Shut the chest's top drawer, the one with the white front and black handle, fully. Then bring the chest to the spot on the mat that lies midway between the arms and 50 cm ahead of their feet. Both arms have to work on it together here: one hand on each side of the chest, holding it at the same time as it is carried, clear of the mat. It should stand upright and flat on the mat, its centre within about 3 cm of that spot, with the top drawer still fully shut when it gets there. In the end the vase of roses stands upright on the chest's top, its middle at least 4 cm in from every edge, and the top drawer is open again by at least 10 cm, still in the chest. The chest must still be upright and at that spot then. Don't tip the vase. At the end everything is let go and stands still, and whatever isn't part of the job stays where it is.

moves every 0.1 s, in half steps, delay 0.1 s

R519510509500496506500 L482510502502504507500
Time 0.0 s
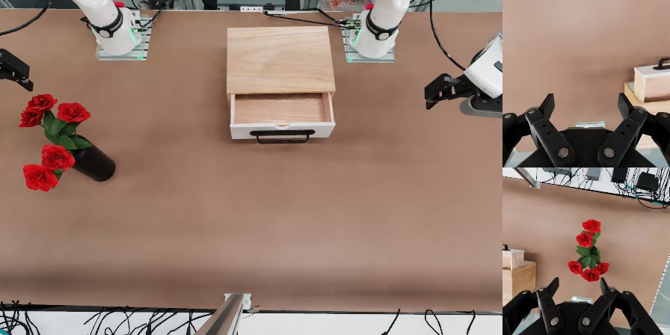C571 R376638342502600503401503487089e366586455 L615648339503600506401503512089e625587453

R537520519502490513500 L463518504502508515500
R560530529504486520495 L442530506504512525491
R575536537502484524495 L429536505505514532491
R573534539502486524495 L431538507505516532492
R571534541501484525500 L429538505505516532494
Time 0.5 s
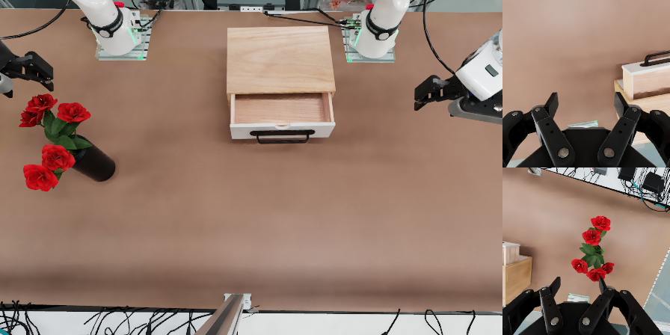C571 R386643346494600506402496479084e368586456 L608652340493599508402491517080e625587452

R565532542498484526500 L429536505504516534494
R558530540497486524500 L432534505503516532494
R561528543495484526493 L432534505503516532494
R561526546494484524493 L429534505504516534495
R558524543494484524494 L431532507504514534495
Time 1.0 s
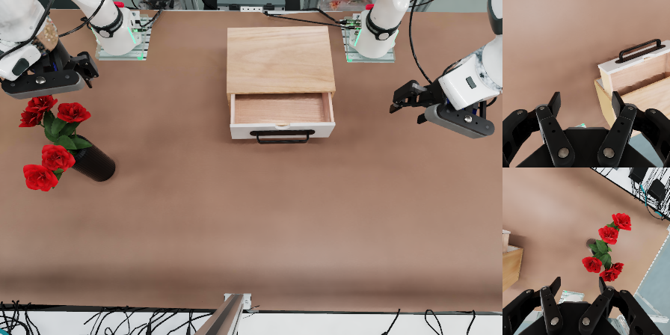C571 R400650353479598507407482467080e372586457 L595659341475596514407472524072e625587450

R558524546491482524500 L429534505504514534494
R560524547488480524500 L427534505504516534495
R557522545488482524500 L429532505503516532495
R558522549487480523493 L428532504501516534494
R558520549485480522493 L425532504503514535494
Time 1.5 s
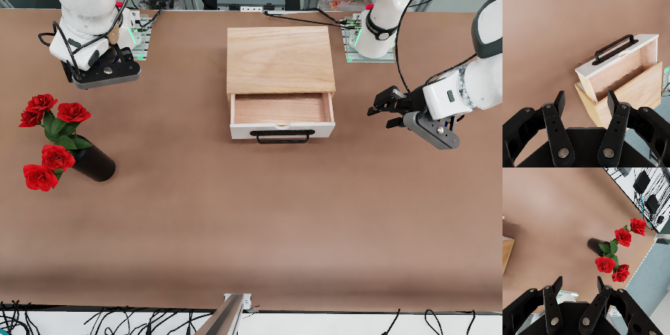C571 R416657362463593500418467454077e376586459 L581666343456587521418452531063e625589446

R555518546487480520493 L429532505504514534494
R555518546484478520500 L429532505504514534494
R558516546482476519500 L428532504503514535494
R557516545482478519500 L429530502501514534495
R558516546481476518493 L429530502503514535494
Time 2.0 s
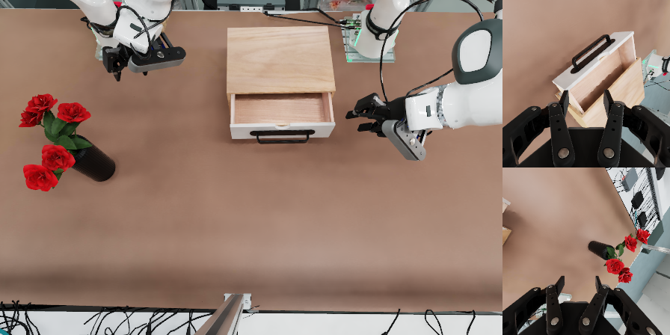C571 R429661372453587488431454444070e379586462 L568673344442576529433435536052e624592439

R561516546481476518493 L428530504503514535494
R558516543481476515494 L429528502503514535494
R562516545481476515500 L429528502503514535494
R564518546479474513500 L429526502504514537495
R562518542481476512500 L432522500504514534495
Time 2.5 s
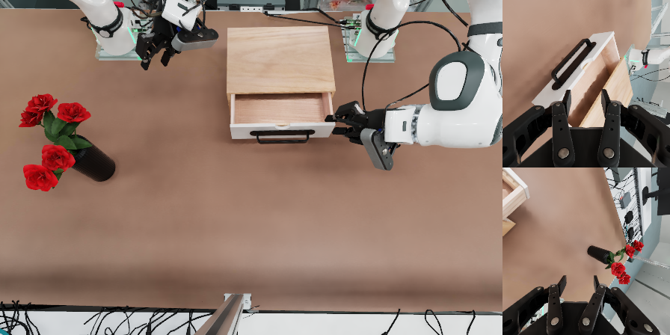C571 R441665382447580472446443438062e382586465 L555680346431563536450423539041e623596432

R565518544479474511494 L432522500504514537494
R567518546479474511494 L432522497504514537494
R565516544481474509494 L435520497506514538495
R565516547479474508500 L442520498505514535500
R567516549479472508500 L449520496505512532500
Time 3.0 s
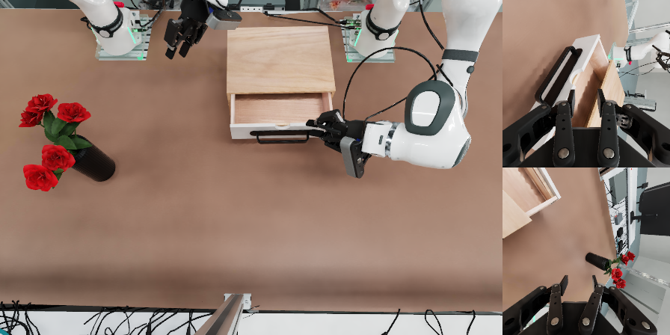C571 R454668393449573455462433436056e385586466 L544688348424549543467414540035e622602423

R565516547479474505500 L457516496504512528500
R567516551480472504493 L462516497504510528500
R567514554479472502493 L465516497504510528500
R564514552480472504493 L467516497504508525500
R563514556480472501500 L469520498504508525500
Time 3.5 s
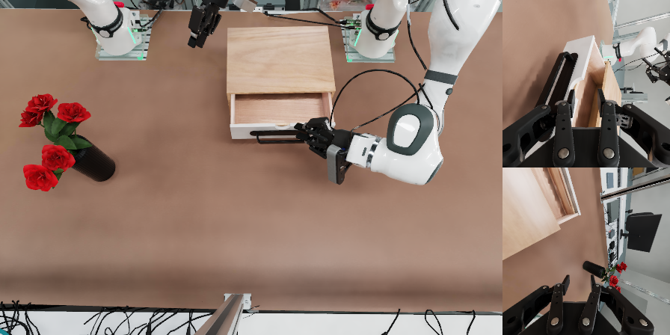C571 R466671404456565438477425438049e388587468 L537695349422539549480410539035e622610415

R563514559480470501500 L469522498504508525500
R560512556482472499500 L472520498504508525500
R562512560482472499494 L472520498504508525500
R562512563481470496494 L473518497502506524500
R559512560481472496495 L474514495502506524500
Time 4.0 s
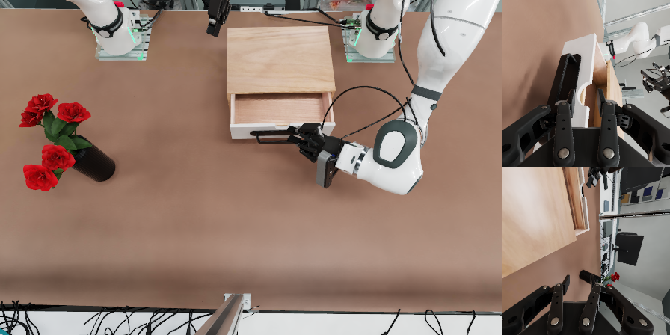C571 R478673417468558425489419442043e391588470 L533703351421530553491408538035e621617409

R557512565483470495500 L481502494502504518500
R558512567483470495500 L488492492502502515500
R556512566484470493500 L493482490502502513500
R555512570484470493494 L494478492500502511500
R553512572486470492494 L496480493499500510500
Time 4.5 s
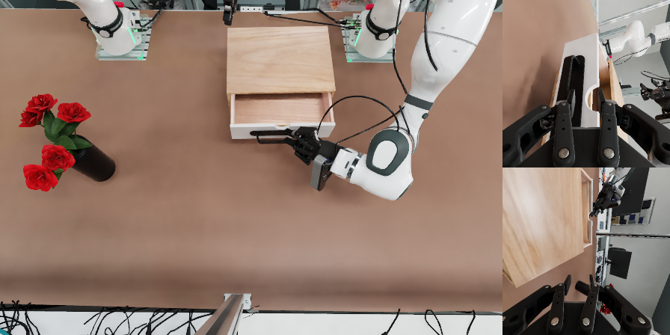C571 R488675431485551416499414448043e394589472 L531706351421526555495407537035e621621406

R551512572487470493495 L494482495499500510500
R549512573487470493500 L496486496500500508500
R549510576487470491500 L497492497
R548510575487470491500 L498496496
R545512575490470490494 L499500499
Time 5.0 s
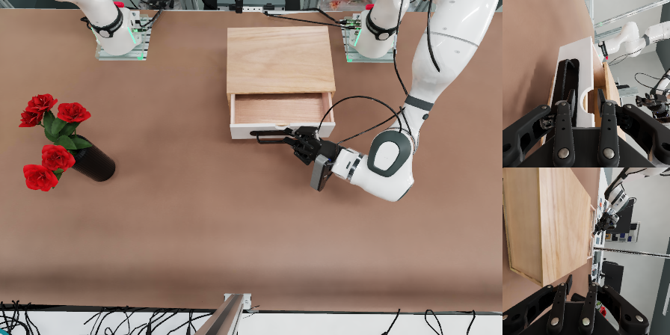C571 R495677444501546411506411454038e396589473 L530704350420523555499407537035e622622406

R541510568490472490494
R536510561491476492495
R530506550491480492500
R524506536494486492500
R522504529496488493500
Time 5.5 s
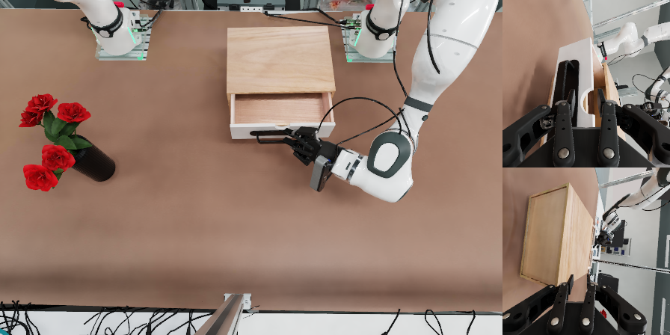C571 R502679457516541410511409460032e398590475 L530704350420522555500407537035e622623405

R519504523496490493500
R518502522496490493500
R516502521496490493500
R516502521497490494500
R513502521497492494500
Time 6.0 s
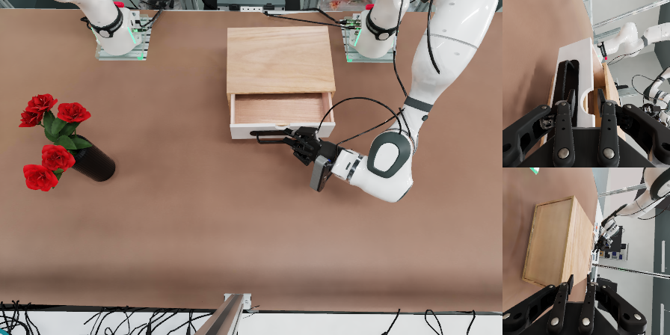C571 R504679461522539411512408463032e400591475 L530704350420522555500407537035e622623405

R513502521497492494500
R512502517498494493500
R510502510498494493500
R509500505498496493500
R507500504497498494500
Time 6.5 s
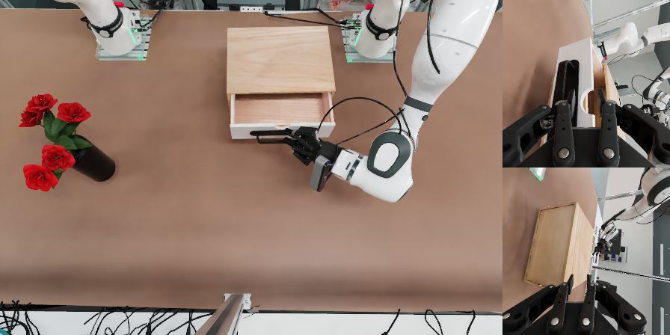C571 R505680463525539411513408463033e400591476 L530704350420522555500407537035e622623405

R506500503497498494500
R506500503497498494500
R503500503
hold
hold
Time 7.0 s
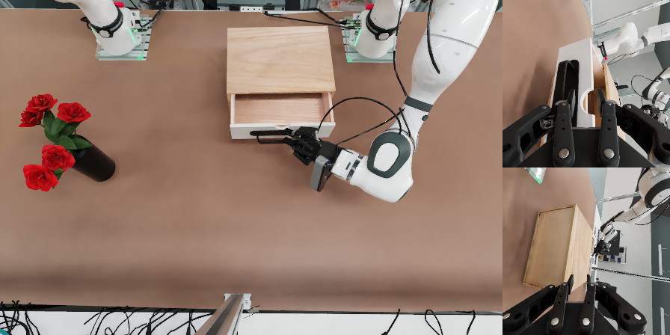C571 R506680464527538411511407464033e401591476 L530704350420522555500407537035e622622405

hold
hold
R499496499
R499496499
hold
hold
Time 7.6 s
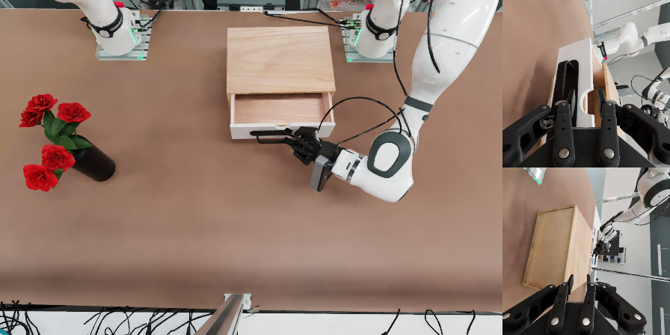C571 R506680464527537411511407464033e401592476 L530703350420523555500407537035e622622405

hold
hold
R513514498494500497500 L493498516
R524528495487500496500 L487494532
R537548493483500495500 L482490546
R546566494481502496500 L478488553
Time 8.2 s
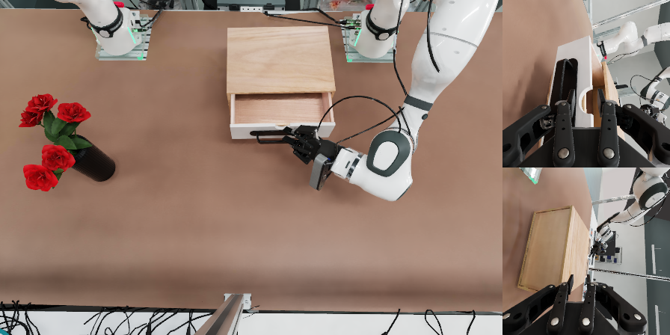C571 R508680463529530409508405471033e406594475 L529703353420522556500407536035e621621407

R554574492480504495500 L482492552
R558576491480504495500 L486496550
R559574492480504495500 L492500550
R558570491479504494500 L495502550
R555564491479506494500 L496504560
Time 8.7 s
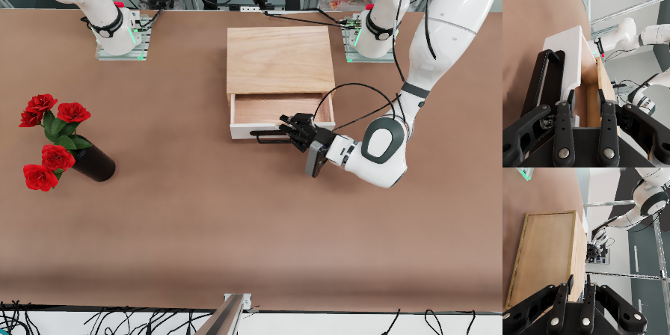C571 R517692462531514406504401486033e422607475 L527701361420522556499407536035e621614411

R553560490477506495500 L497504574
R548550484480506495500 L497506585
R540542477484506496500 L499506592
R530528468491504497500 L500506593
R521514462496504499500 L502506595
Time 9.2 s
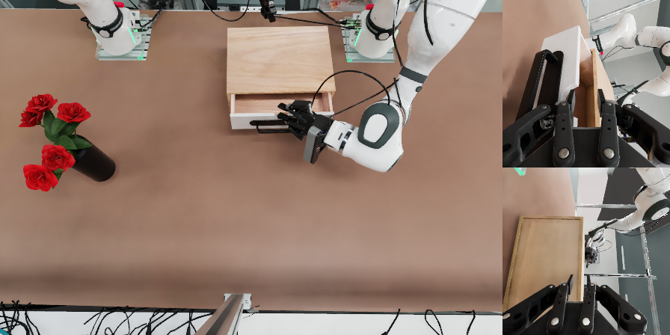C571 R524702460530501405500400499033e433620477 L526701373420522555500407536035e620608417

R514500458 L503506590
R510496460 L503506585
R507498469 L504506564
R507500469 L503506555
R506500467 L503506547
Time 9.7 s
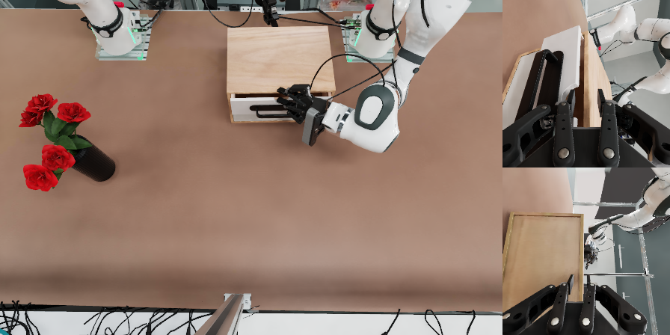C571 R525702455529498404499400501033e435622477 L526701386420522555500407536035e620602424

R506500464 L502508545
R506502464 L501508542
R506502467 L501508537
R503502470 L501508534
R502500472 L503508532
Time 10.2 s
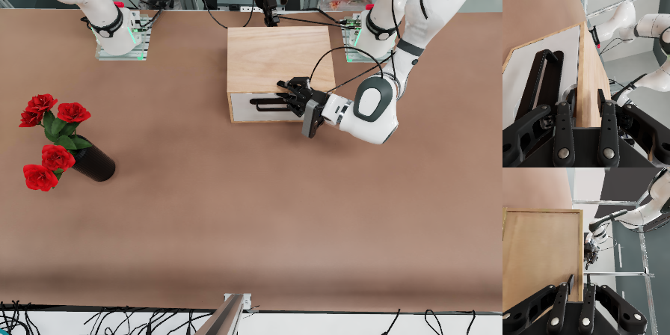C571 R526702451528498404499400502033e435622475 L526701391419522555499407536035e620600427

R502500472 L501508534
R502500474 L503508538
R501498476 L503508538
R499498477 L504508537
R499498477 L504510537499506499489
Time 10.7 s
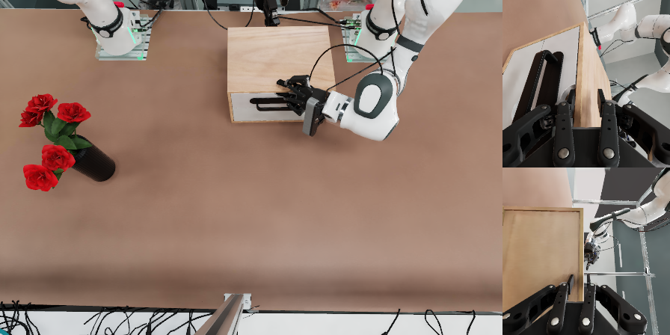C571 R526702450528498404499400501033e434622475 L526701391418522553499407537035e620599428

R499498475 L504510537499506499489
R499498475 L504510537499506499490
R498496473 L503504538500506500500
R496496475501500501467 L504504537500506500476
R495496476499502501467 L503504535500506500475
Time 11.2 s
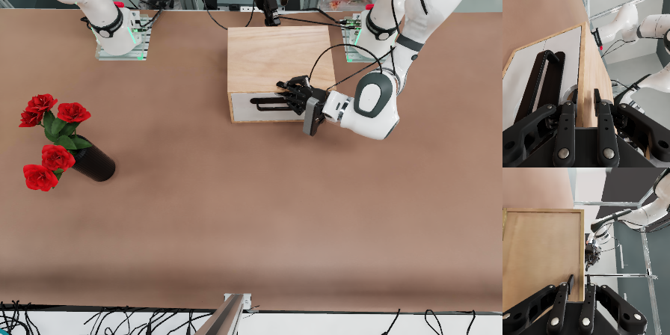C571 R527703451530500405500400500031e434621474 L526701391418523553498407538025e620598429

R495494476499502501469 L503504535500508500476
R492494479499504501485e494492495 L501500537501508501481
R492500479500504503490 L501500537501508501481
R492500479500504503490 L501500537501508501481
R492500479500504503490 L501500537501508501490
R492500479 L501500537501508501490
R492500479 L501500537501508501490
R492500479 L501500537501508501490
R492500479 L501500537501508501490
R492500479 L501500537501508501490
R496490493499502501490 L497490509499502504490
R500482503499500501490 L497482486497498506490
R502478507497498500490 L496480477497496506490
R502468507 L494468478497496509490
R502458507496498499490 L492458476497496509490
R502450507493498499490 L492450476499496510490
R503442506491498497490 L489442476499496510490
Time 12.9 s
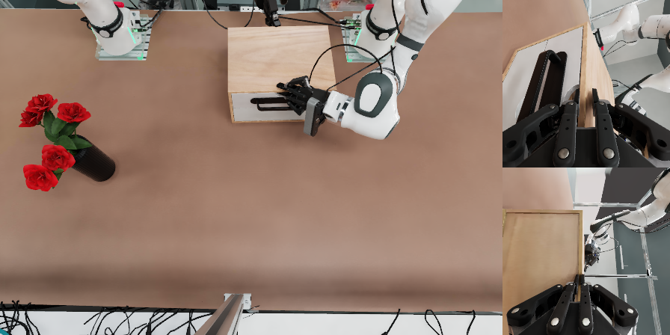C571 R527702451531500405499400500010e433620474 L526702391418524552497407538020e620598429

R504438507491500497490 L489436476499496510490
R504432507490500496490 L489430476499498513490
R504432507490500496490 L489432476499498513490
R504432507490500496490 L489432476499498513490
R504432507490500496490 L489432476499498513490
R504432507490500496490 L489432476499498513490
R504434507490500496490 L489430476499498513490
R503436508490500496490 L488434478500498511490
R502444510491500497490 L487442479499498510490
R499460513492498500490 L487462482500498506490
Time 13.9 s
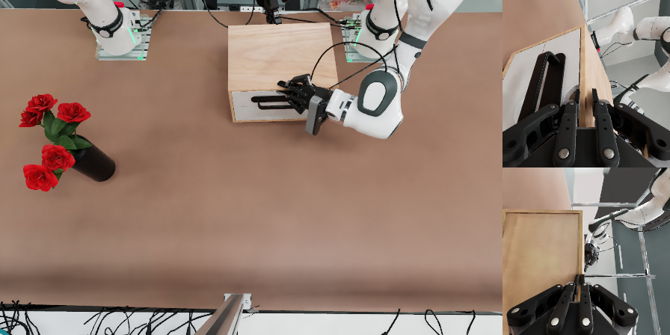C571 R528696450530498405498400502010e432618475 L526695390417521552501408538019e621597430

R498480511496498502490 L488484492500498500490
R496496510 L493502499
R499504507503500500490 L500512503503498494490
R500508503504500501490 L503514508501498493490
R500508503 L504516507501498493490
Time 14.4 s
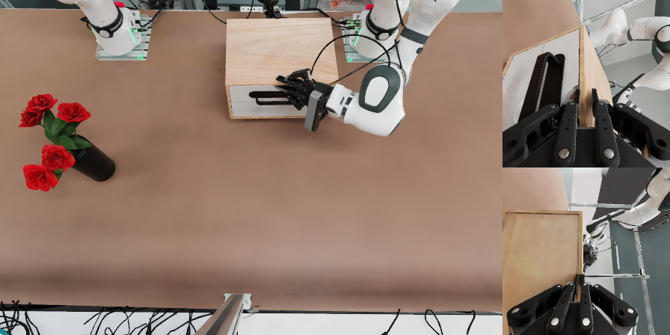C571 R527692450531496405498400504010e430616475 L525691390417520552502408538019e621596433

R500510500507500501490 L506516514501498490490
R499510499509500503490 L508516518502498489490
R499512499509502503490 L508518518501498490490
R500514497509502503490 L508518518501498490490
R498516496509502503490 L508520515500500492490
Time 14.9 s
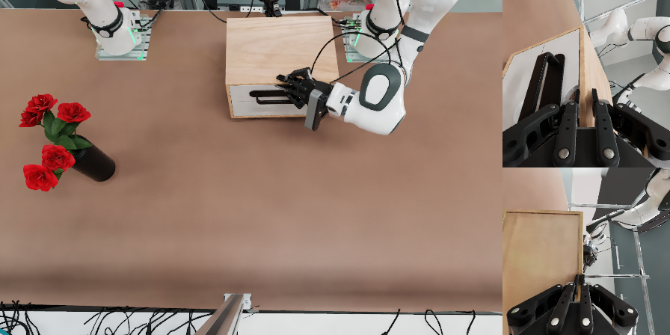C571 R527691451531496405498400503010e430615475 L525691391417521552501407538019e621595434

R498518493507502504490 L506522514500500492490
R498520493507502504490 L506522511500500492490
R498520493507502504490 L506522511500500492490
R497518492506502503490 L506520511500500492490
R500512492 L503514511500500494490
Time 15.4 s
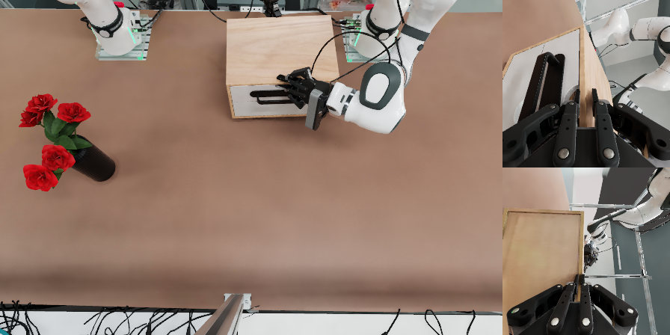C571 R527692451531498405499400501010e429615475 L526692391417522551499407537019e621595434

R500508492 L503510511
R498504490 L502506510
R498502490 L502504510
R498500490 L500502508
R501500490 L502504510
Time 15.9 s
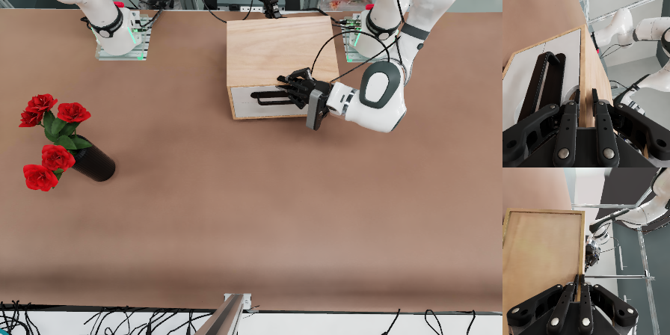C571 R527693451532500405499400500010e429614474 L526693391417523551497407538019e621594435

R493496466499506501490 L501502531503516500490
R485494442499510501490 L502502554506526500490
R479490431499510501490 L497500544506524500490
R472488422497508503490 L496498534506522500490
R460486408496508502490 L492500520507516501490
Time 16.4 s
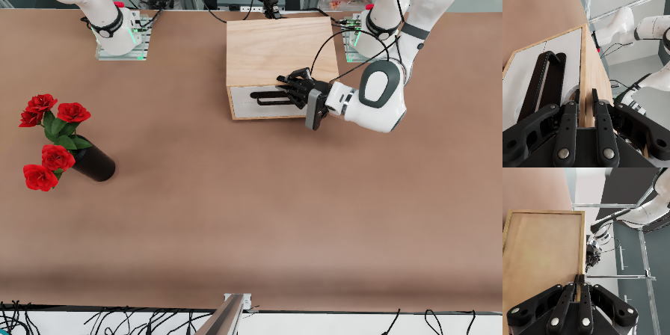C571 R526693450531501405499400499010e429614474 L525692390418525551496408539019e620594435

R451484397496506502490 L489504509509514503490
R444482384496504499490 L483508498509510503490
R436480375494504497490 L477510489510508504490
R432476371493502496490 L474512484510504507490
R429472368491502495490 L471512481510504507490
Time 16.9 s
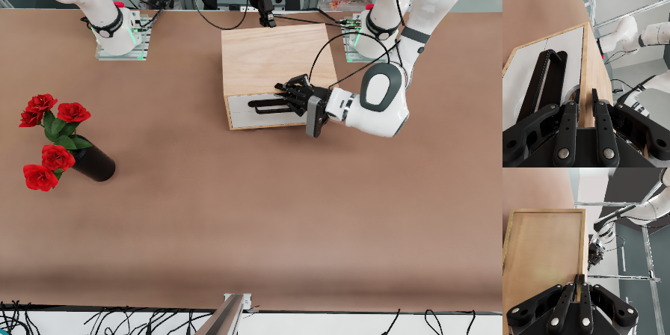C571 R521694441532503405502400498010e424609470 L524691381416527547493409540019e620596433

R429470368491502495490 L470512483510502507490
R430466367491502495490 L468512481510502507490
R432464368490502493490 L467512483510502507490
R435460368491500492490 L465512484512502508490
R435458368491500492490 L464512486513504507490
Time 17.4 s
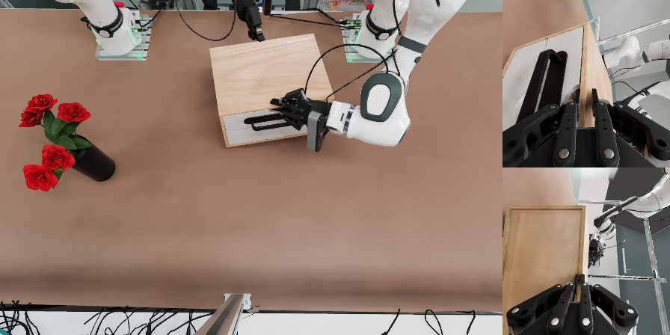C571 R512695427535503406503400498010e416602466 L520691368412527539489409540019e620599428

R436458369491502492490 L461512486513504507490
R437456368493502490490 L458512486512502508490
R437456368493502490490 L458514486510502507490
R440454368493502490490 L457514487510502507490
R443452368493502490490 L454514487510502507490
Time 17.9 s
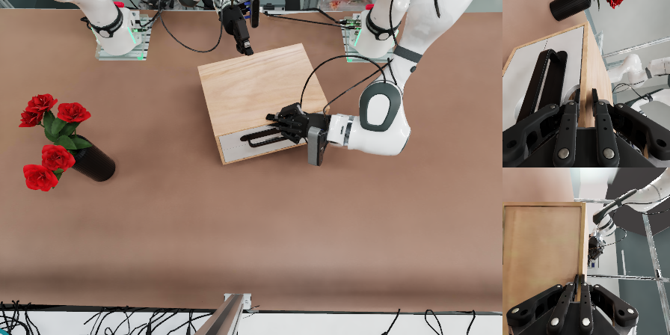C571 R502694412539502408503400499010e407596463 L516691354408527529486409538019e619603423

R445452369493502490490 L453516489510502507490
R446450367494502489490 L451516488510502507490
R447450369494502489490 L449518488510504507490
R450448369495502490490 L446518488512504508490
R452446367494502489490 L444518489512502508490
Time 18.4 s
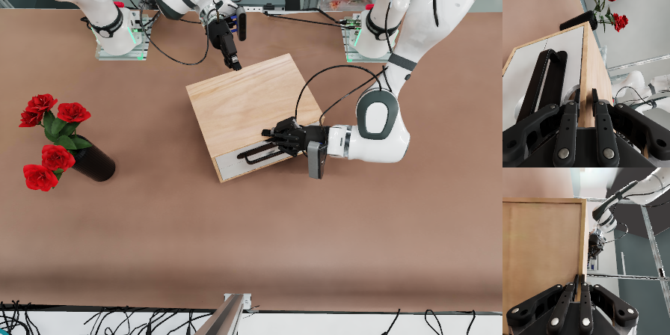C571 R493694397543501410504400500010e400592462 L513690341406527520482409537019e618606419

R455444373494502489490 L445518492510504510490
R466446389494504489490 L449518507509506508490
R474448399495504487490 L450522516509508508490
R481450409495504487490 L453528521510510507490
R487452414494504486490 L454530526510510507490
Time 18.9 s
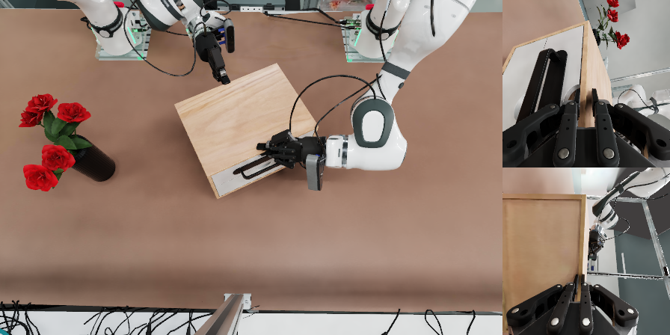C571 R485694386544502410505400501010e395591460 L510690332404526513480408535019e617610416

R493450420494504486490 L457530531510512507490
R494450421494504486490 L457530531510512507490
R497450424494504486490 L459530533510512507490
R497450424494506486490 L459530533507510507490
R497448424494506486490 L459530533507510507490
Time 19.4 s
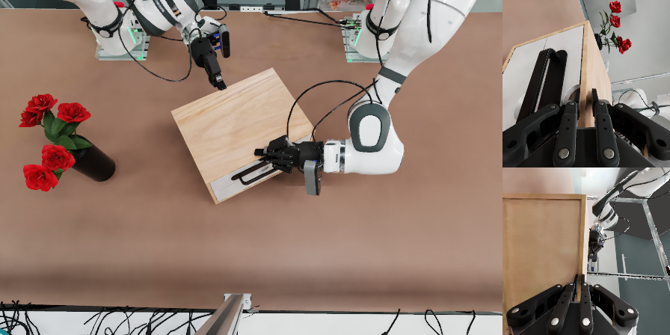C571 R483695382546502411505400501010e394590459 L508691328404525512480408534019e616612414

R502448428494506486490 L460528537507512507490
R502450428494506486490 L460532537507512507490
R505452428494506486490 L460536537507512507490
R505452431494506486490 L462536541507512507490
R508450433494506486490 L463534542509512505490
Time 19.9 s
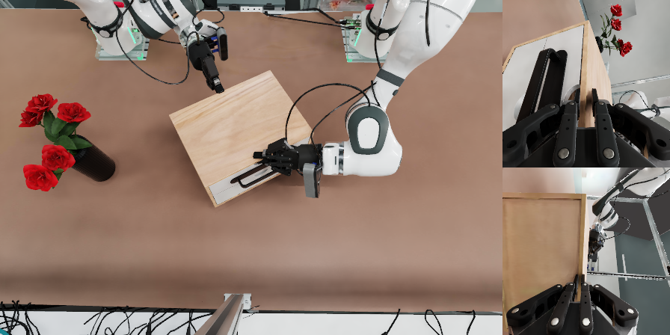C571 R481696380546502411506400501010e394590459 L508692327404525511480408534019e615613413

R509450435494506486490 L463532545507512507490
R511448436494506486490 L465528546507514507490
R512446437492506485490 L465528546506514505490
R512446437492506485490 L465526546506514505490
R512446437492506485490 L465526546506514505490
R512446437492506485490 L465526546506514505490
R511446439492506485490 L465528546506514505490
R513452436494506478490 L463544545509518508490
R516456433495508470490 L462560541510522510490
R516458430493508472490 L462566538510522510490
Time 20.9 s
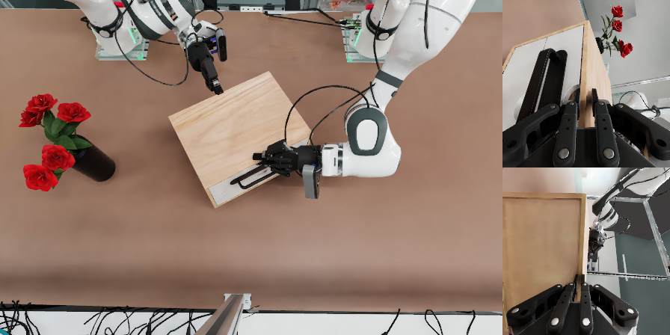C571 R480696380546502411504400500010e394591458 L507694326404525510480408533019e615615412

R517458429493508475490 L463566537507522510490
R520454431491506478490 L466556539506520508490
R525448433491506478490 L470546543502520507490
R527448435491506478490 L475542545500520506490
R530452438491506478490 L476544549500520506490
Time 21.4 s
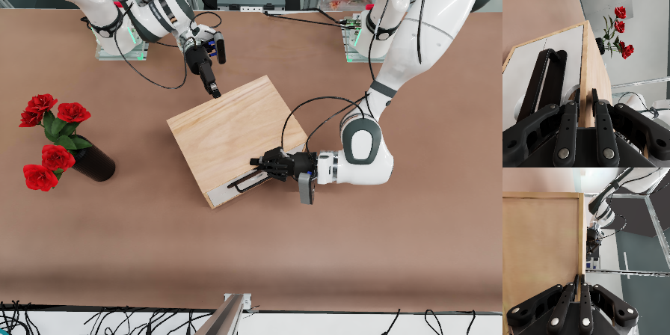C571 R479699378545503411503400498010e395591457 L505698325403522512482406530019e614620408

R531460444491504478490 L482550540500518506490
R531470449491504478490 L486556533499516504490
R528482455494504480490 L492564523497514503490
R524494462495502482490 L499568513497512500490
R521506465500502486490 L502574515497512500490
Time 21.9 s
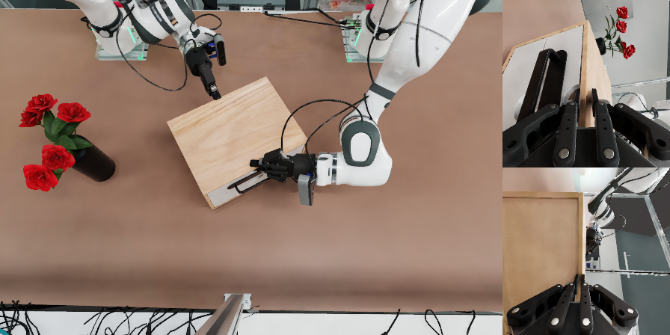C571 R479701378545503411502400498010e396592455 L505701324403522512482406529019e614621407

R519512468501502487490 L502574518496512499490
R517508467502502489490 L503570517497512497490
R515520470504502490490 L504578520496512496490
R513528471505502491490 L505584518497512494490
R513536471507502493490 L506590520497512494490
R512542473510502493490 L506594520496512493490
R512546473510502493490 L506596520496512493490
R510552474511502494490 L508600521497510492490
R510558474513502495490 L508602521497510492490
R509564476513502495490 L509606522497510492490
R509564476513502495490 L509606522497510492490
R509564476513502495490 L509606522497510492490
R509564476513502495490 L509606522497510492490
R509564476513502495490 L509606522497510492490
R509564476513502495490 L509606522497510492490
R509564476513502495490 L509606522497510492490
R509564476513502495490 L509606522497510492490
R509564476513502495490 L509606522497510492490
R509564476513502495490 L509606522497510492490
R503576494515500498490 L518602501495506490490
R499588513517498499490 L526598478494500489490
R498588514517498499514 L527598476494500489490
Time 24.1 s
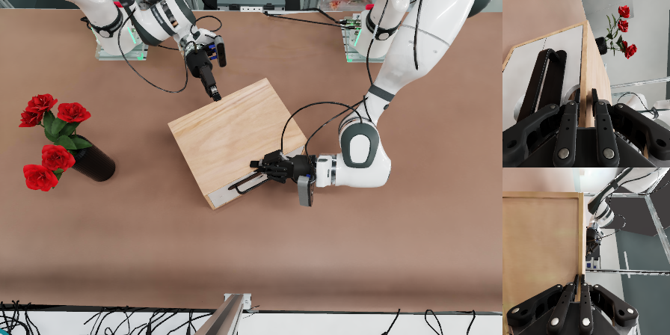C571 R479702378545503411502400498010e397593454 L505702324403522512482406529019e614622407

R496588516517498499500 L530596473494500489490
R495588520517498499520 L530596471494500489514
R494590524520498499510 L531596469494500489500
R486592542520498499510 L541590453494500489500
R478592556520498499500 L547586440495500490496
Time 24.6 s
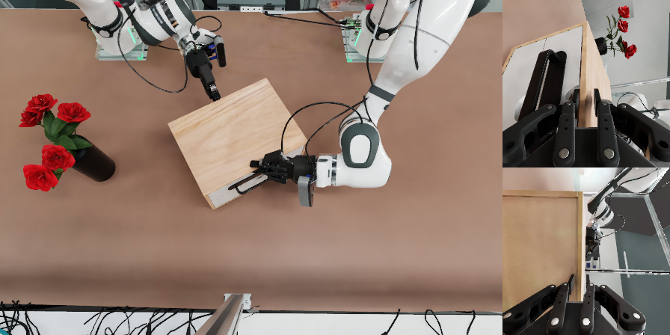C571 R478702378545502411502400498030e397593455 L506701323403523512482407531032e614622407

R468584566521504498507 L545578440501498490491
R460576572521510495500 L536572446507494490492
R453544560524522489505 L514536467514486491505
R446514546524534486500 L494500489519478491500
R443484532522540482500 L485484502518478492500
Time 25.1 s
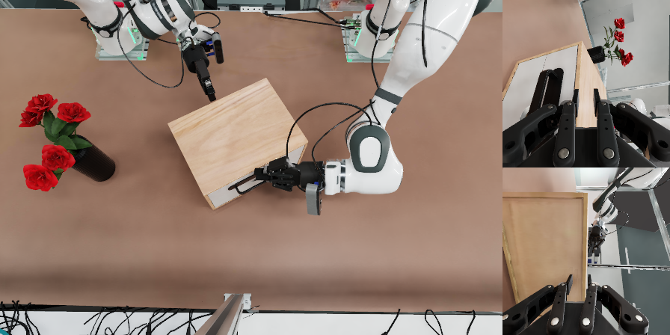C571 R471703383535504406500400496039e396592458 L507692316403522508481406528027e614620408

R443466523521544481500 L485482510517478494500
R445468517522544482500 L495506514515480492500
R450476513523544481500 L506530511515482490500
R456492509528544479505 L512550505515480490500
R463504504529544478505 L511558500515480490500
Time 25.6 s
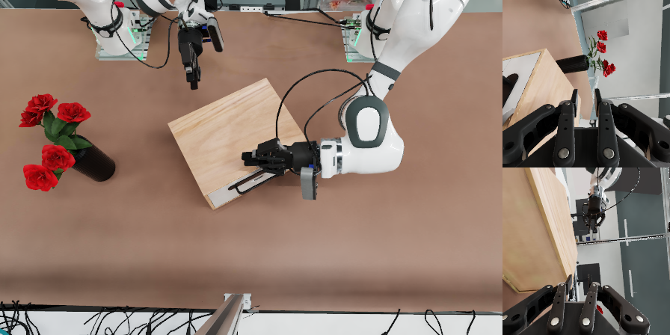C571 R458685382504504400486401496039e387587468 L500673320402520502481404520027e613610416

R469514501532542478506 L507560498517480491500
R472518498533542476500 L504560498517478491500
R471520492532542475500 L501558499518478489506
R470520485532542475500 L500558503518478489506
R470520480532542472500 L499558504519478488507
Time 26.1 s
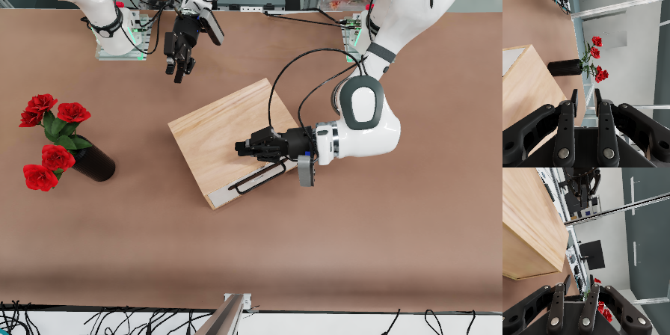C571 R448676380478514403473404493045e381585472 L496666323402519497481403512030e612605421

R470520480532542472500 L499558507519476488500
R471520478532542472505 L497560509521476489500
R474520478530542471505 L496560510521476489500
R475518474530542471506 L495562514524476489500
R474516473530542471500 L493564516524476489500
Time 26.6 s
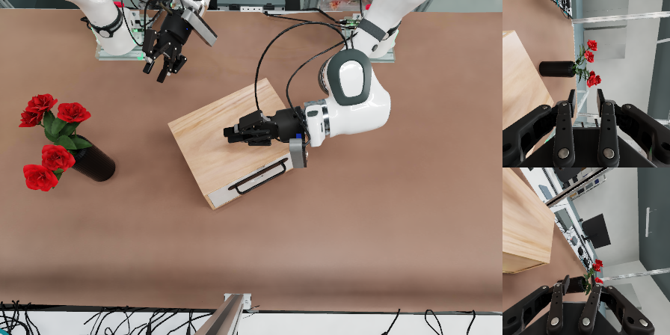C571 R435668374453532418455411491050e376584474 L489658330403519489481402499034e611600429

R472514468529542469500 L492566517525478491506
R472512468529542469500 L491568519525478491506
R470510464527542468500 L489570520527478489509
R470510464527542468500 L489572520528478491500
R469508460527542468505 L488574524528480491500
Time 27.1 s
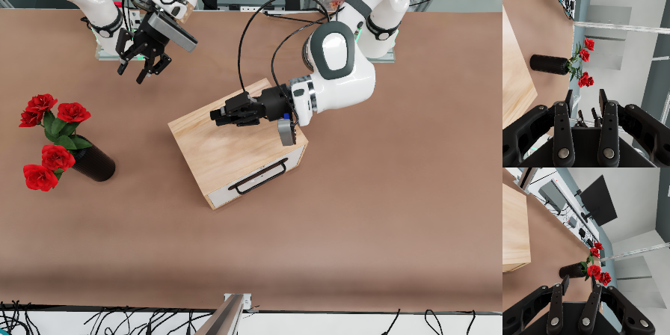C571 R422660368440551439438422495052e372584474 L481654339404520483483403484043e609596436

R467508459526542467505 L487576526528480491500
R490520466520530475500 L500582508521484489500
R489520465519528474500 L500582508521484489500
R486520465519530474500 L499580510522484491500
R495524470516526477500 L504582501521486489500
